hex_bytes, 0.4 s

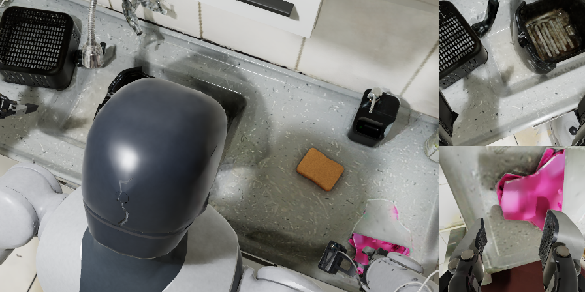R 347 1300 186, 3 97 26, 43 -25 87, 55. L -448 1095 553, 55 58 60, 72 2 -69, 121. Camera 1374, 0 94 35, 100 0 0

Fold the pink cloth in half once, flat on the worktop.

8B58D06278A99AD7F240F800800800800800800000
